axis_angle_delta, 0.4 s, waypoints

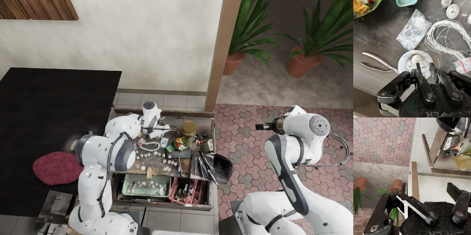R 349 -429 406, 49 1 -87, 0 100 1, 88. L 558 153 42, 0 0 -100, -39 92 0, 27. Camera -85 38 1240, 54 -3 -84, -9 -100 -2

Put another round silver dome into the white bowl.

left position: 0.7 -0.2 -0.1; rotation: -0.26 0.22 0.94 1.6; gripper: 4.2
